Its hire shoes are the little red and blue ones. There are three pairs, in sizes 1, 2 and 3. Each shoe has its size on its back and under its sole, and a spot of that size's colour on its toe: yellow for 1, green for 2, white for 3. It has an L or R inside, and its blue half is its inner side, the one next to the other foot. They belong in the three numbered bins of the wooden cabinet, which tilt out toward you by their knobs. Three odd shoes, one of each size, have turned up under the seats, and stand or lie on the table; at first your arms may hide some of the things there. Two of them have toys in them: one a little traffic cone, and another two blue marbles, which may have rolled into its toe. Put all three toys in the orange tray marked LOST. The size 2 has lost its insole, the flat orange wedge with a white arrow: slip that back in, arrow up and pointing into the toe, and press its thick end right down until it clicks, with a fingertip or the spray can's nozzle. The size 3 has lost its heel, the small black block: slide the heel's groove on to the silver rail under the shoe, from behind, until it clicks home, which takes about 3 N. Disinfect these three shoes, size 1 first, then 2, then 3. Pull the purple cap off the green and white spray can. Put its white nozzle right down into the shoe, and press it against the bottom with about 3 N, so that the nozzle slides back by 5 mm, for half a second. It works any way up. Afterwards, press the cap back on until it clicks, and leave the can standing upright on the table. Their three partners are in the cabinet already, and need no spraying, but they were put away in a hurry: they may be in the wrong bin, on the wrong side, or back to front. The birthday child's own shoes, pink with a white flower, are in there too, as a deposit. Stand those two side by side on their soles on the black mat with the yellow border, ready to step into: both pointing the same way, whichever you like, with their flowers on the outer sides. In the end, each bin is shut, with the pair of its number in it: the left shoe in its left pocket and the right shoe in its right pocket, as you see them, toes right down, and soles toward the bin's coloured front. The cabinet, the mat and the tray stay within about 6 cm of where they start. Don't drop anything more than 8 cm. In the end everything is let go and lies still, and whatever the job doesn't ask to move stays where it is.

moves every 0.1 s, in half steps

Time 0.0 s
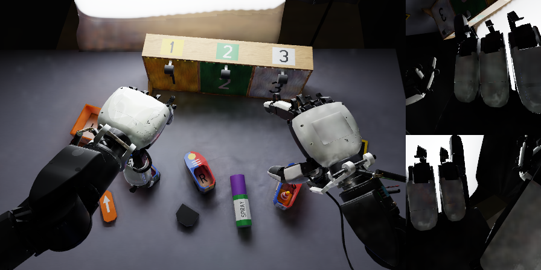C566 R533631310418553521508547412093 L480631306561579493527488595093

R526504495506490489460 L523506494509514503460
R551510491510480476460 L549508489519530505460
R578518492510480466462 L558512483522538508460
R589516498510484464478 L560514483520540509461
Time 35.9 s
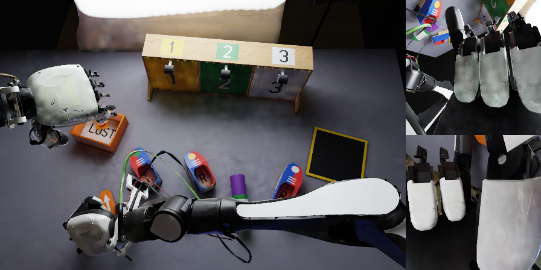C566 R449677285496599510594500534026 L446631316523590463585500552056

R501506496
R501506494
R501504496
R504474499498498500490
R504444501496496501490
R510422510491490494490
R512408534488488488490
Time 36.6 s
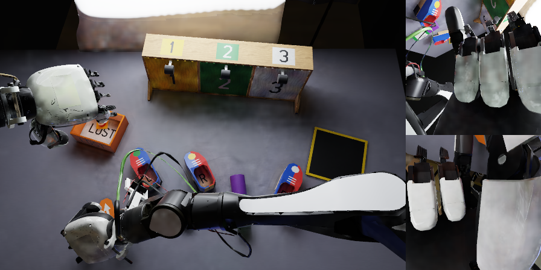C566 R451671280502600498592499539026 L446631316523590463585500552056

R523406551485488484490
R535416559483492485490
R545428557481492485490
R549434556479492487490
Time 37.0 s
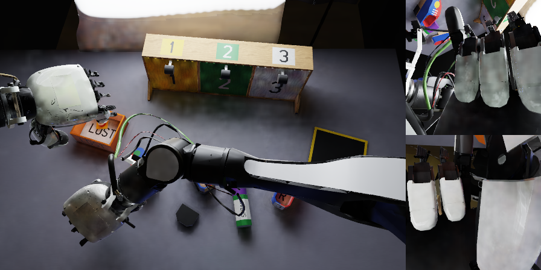C566 R458659285515597481588496547026 L446631316523590463585500552056

R551446556480494489490
R549458558482496493490
R542468553487498496490
R533486545491500497490
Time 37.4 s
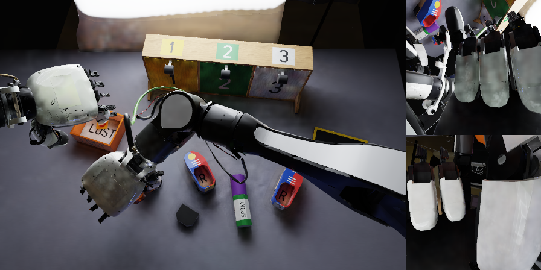C566 R467653291522592468586497552026 L446631316523590463585500552056

R523498535493502497490
R517504527494502499490
R512504522496500501490
R507502517496500501490
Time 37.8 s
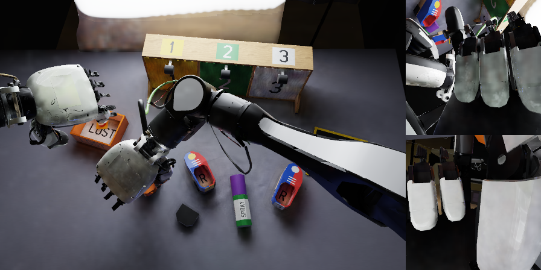C566 R472655294524589462586499552026 L446631316523590463585500552056

R505498517498500500490
R503498518498500500490
R503498518
R501498516500502502490
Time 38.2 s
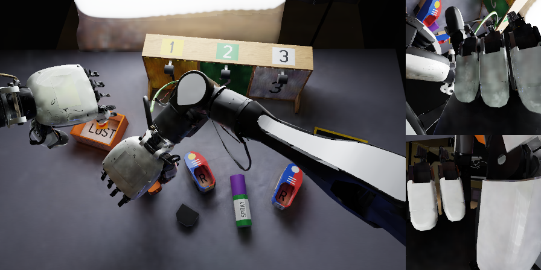C566 R474657295526587458585499552026 L446631316523590463585500552056

R499494514
R494490513
R492488512
R492488512
R492488512
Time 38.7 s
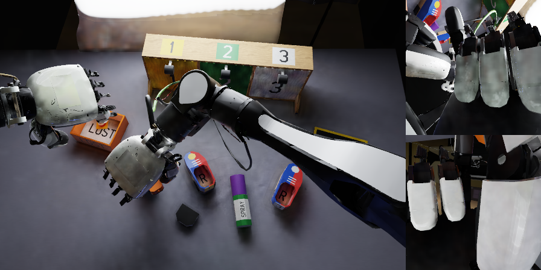C566 R475658296526587458586500552026 L446631316523590463585500552056

R492488512
R493492507
R495494505
R498496502
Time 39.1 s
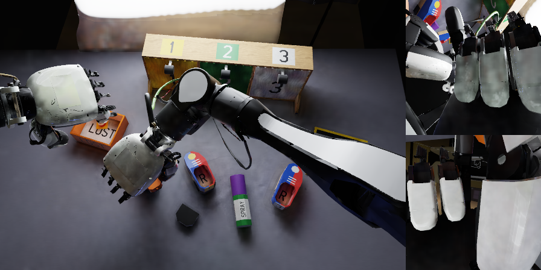C566 R474657297525587459586500551026 L446631316523590463585500552056

hold
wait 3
R493508507502500502490
R488516510505502505490
R492522512507502505490
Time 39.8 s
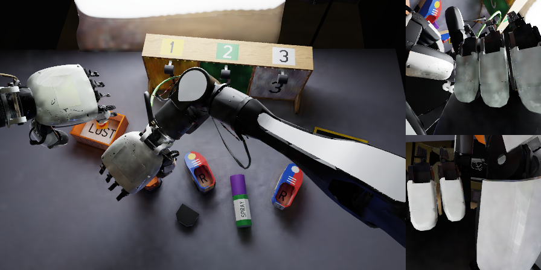C566 R473657298523589461586501551026 L446631316523590463585500552056

R499528508507502503490
R497526509507502503490
R492524512507500505490
R488522514507500503490
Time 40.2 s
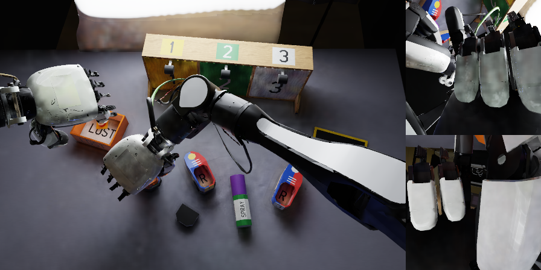C566 R471662301519592466586501551026 L446631316523590463585500552056

R491522516506502501490
R491512508
R493512507
R493512507
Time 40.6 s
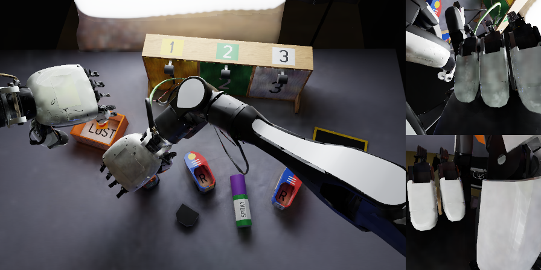C566 R470664303518593469586500551026 L446631316523590463585500552056

R494512509500498500490
R494512509
R492510510
R492512510500502500490
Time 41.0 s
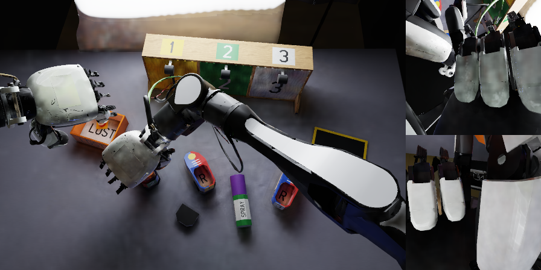C566 R469665305518593469586500551026 L446631316523590463585500552056

R493510505
R496506501500500500521
R500506500500500500521
R500504498500500500515
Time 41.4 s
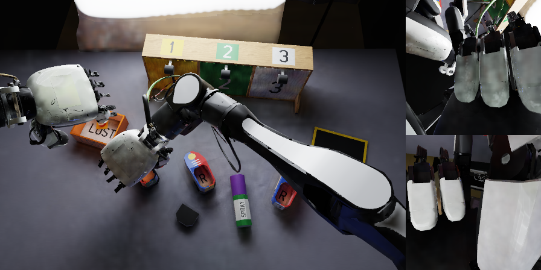C566 R468666306518594469586501551031 L446631316523590463585500552056

R502504498500500500509
R502504500500500500507
R502504500500500500506
R502504500500500498505
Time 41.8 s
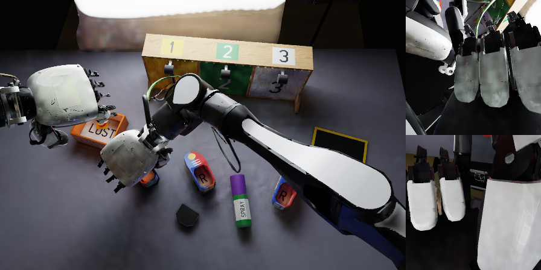C566 R468666306517594469586501551036 L446631316523590463585500552056

R502502498500500498505
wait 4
R509472503501502504500
R515444505499506508500
R515440505500506510500
R535442512501512516530 L517508491503512504500
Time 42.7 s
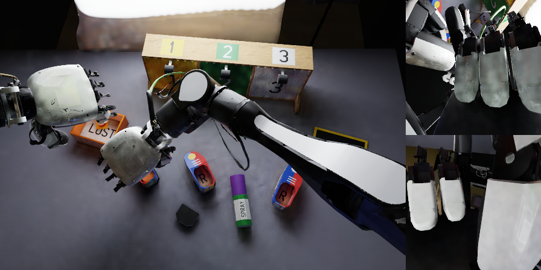C566 R469659305513594468587505549039 L446631316522591464586499551056

R558452506500516520530 L533516480505522505500
R573462501498516521524 L542520472501526506500
R584472503499520516514 L541520470501526506500
R588480502499524514509 L541520470503526504500
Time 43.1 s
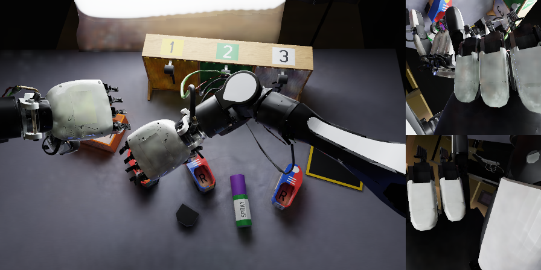C566 R480652305497594467591516539061 L453634312513593465593501537056

R587482500499524514506 L541522468503526504500
R589486500500528512505 L541524466503526504500
R589490500502530510500 L543524466504528501500
R581492497501528508500 L541522466502524500500
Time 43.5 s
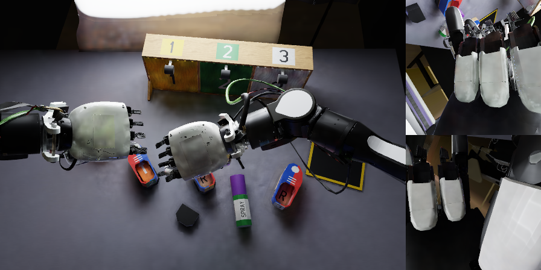C566 R495651304484594469594524524062 L460638307505594467598502520056

R581496497501530506500 L541524466502524500500
R583496497503532506500 L545526465506528501500
R575498497503528504500 L539524467504524499500
R577502496502530500500 L540524464504524499500
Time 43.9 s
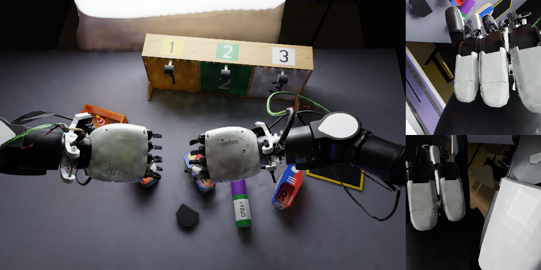C566 R508650304475593475596527506062 L467642302500596472600501503056

R579502496502532498500 L542528464506528499500
R570502493502528498500 L539526467504524497500
R572504495501528496500 L541528466503524495500
R576508494501532494500 L543532466508526497500
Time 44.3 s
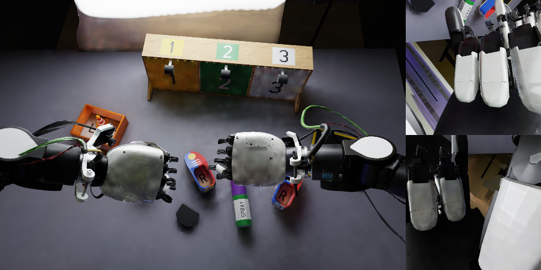C566 R520651303472594481596526489062 L474647297497598479599500486056

R566508496501528494500 L537528467504522497500
R568510496500526490500 L540530464505522495500
R564510494498526490500 L539530468509522494500
R562510495498526490500 L535532467505520495500
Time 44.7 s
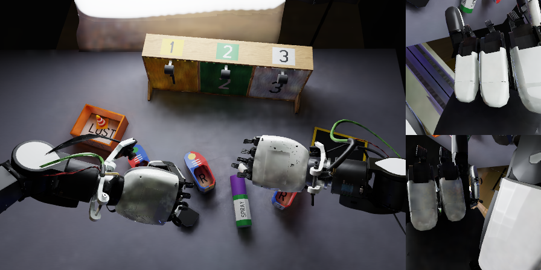C566 R532654302475596486594521472062 L482652292497599486596498471056

R538506497499516492500 L522520478502512498500
R530508497499510492500 L516518485502508498500
R526508497499510494500 L516518487504508497500
R526508497499510494500 L514520485502508498500
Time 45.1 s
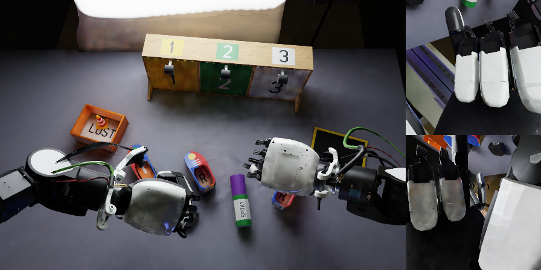C566 R538656302479597487592516465062 L485655289499599489593497464056

R526508499499510494500 L512518488502508498500
R520504500499508496500 L510514490502506500500
R516504499499506496500 L509512492502506500500
R514504499499506496500 L509512492504506497500
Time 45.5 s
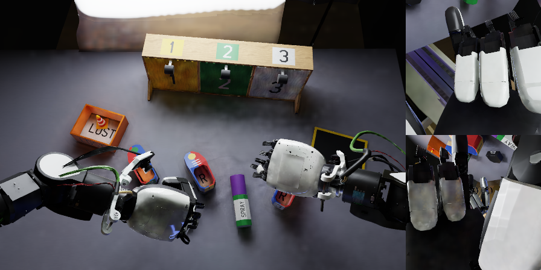C566 R541657301481597488591513461062 L487657288499600491592497461056

R514504499499508496500 L507512493
R514504499499508496500 L507512493502504500500
R510502500 L505508495
R506498501 L501506496
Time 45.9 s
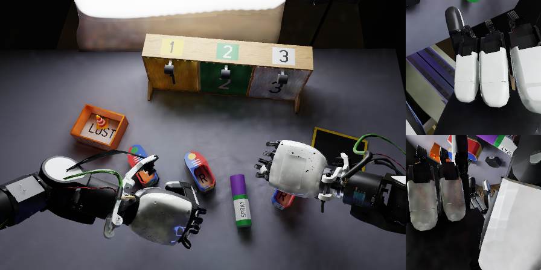C566 R544658301484598488590510458062 L488659287500600493590497458056

hold
hold
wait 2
R512516498499506494500 L514526489508510497500
R526534495496512487500 L527550481515518493500
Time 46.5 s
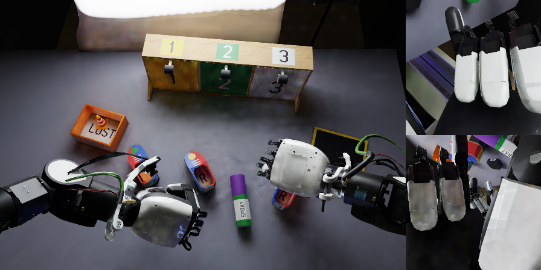C566 R546659302486598489589508455063 L490661286502600498588498453056

R527538491494510487500 L524552475509516496500
R515540495494506491500 L513550483506510499500
R504538499495504495500 L505544495506504499500
R502536500495504497500 L498540500504502501500
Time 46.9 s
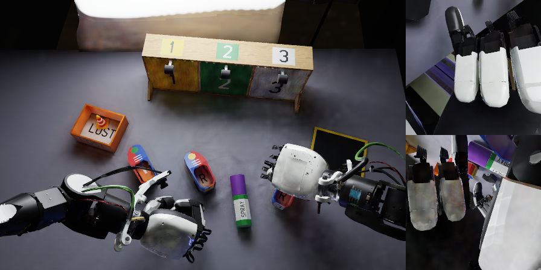C566 R550666301491599487586501450063 L492670283504600504585499447056

R500530500 L502532498
R498526498 L500528500
R495520497 L500524500
R496516499 L498518500
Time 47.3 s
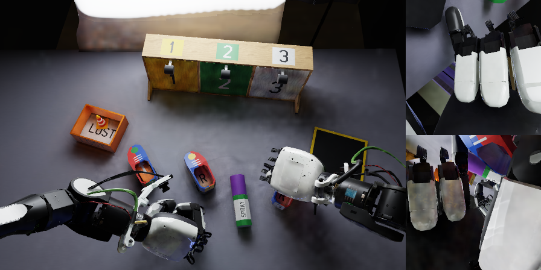C566 R550670301491599486586500449063 L493675283504600505584499446056

R496516501 L498510502
R496516501 L498504502
R496518499
R496518499
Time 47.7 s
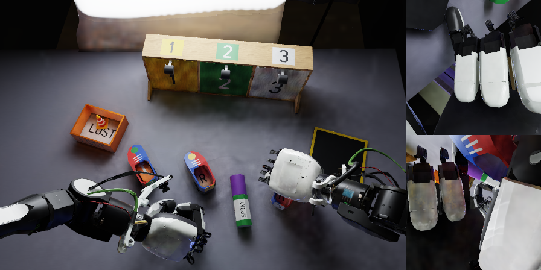C566 R550673301491599486586500449063 L493676283504600504584499446056

R498514498
R498508498498498500460 L500502502500498500465
R498504500498498500460 L500502502500498500465
R498500502500500500472 L502502500500500500476
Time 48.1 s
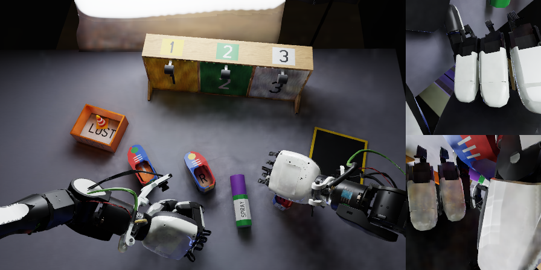C566 R550674301491598485587500450042 L492676284503600505585500448042

R498500502500500500486 L501500496498502498485
R498502502500500500486 L501498496498502500485
R498502500500500500486 L500500498500500500485
hold
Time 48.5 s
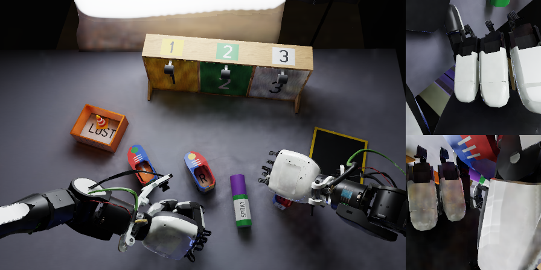C566 R550674301491598485586500450042 L492676284504600505585499447042

hold
hold
hold
R498470502501502506490 L500470500495498497490
R499440504504506511490 L502440502493496493490
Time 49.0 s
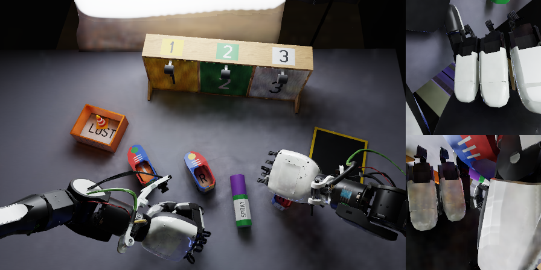C566 R549672300489598484586501449042 L492674282504600501585498448042

R504430513504512524490 L506426509489490484490
R512436522506516531490 L509428515484482477490
R514442532506516533490 L510436512479480473490
R515446536506516535490 L515438514479482473490
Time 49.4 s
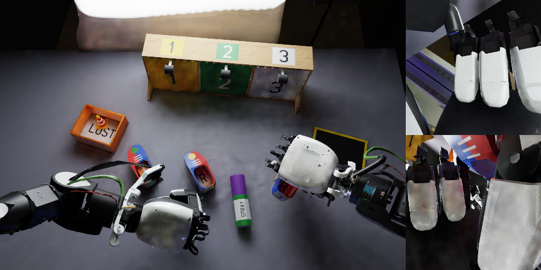C566 R547661304467593487579520442042 L494662284519598489589479459042

R508450541507514537490 L517440515479482473490
R502454542507512537490 L520440519480482471490
R498456545507512537490 L522442518480484471490
R498456547507512537490 L523444516478484469490
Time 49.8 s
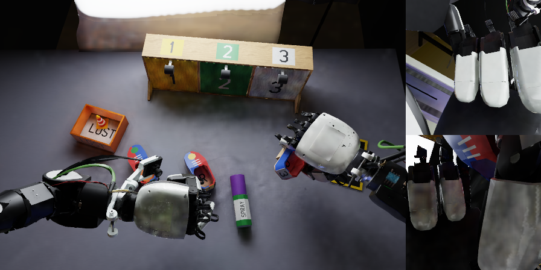C566 R548652312443582494565541436042 L498651286538590478587457475042

R496460547505510538490 L525446516478484469490
R496462547505510538490 L527448515478486469490
R494462548507510537490 L529450515478486469490
R492462546507510537490 L528448517480486469490
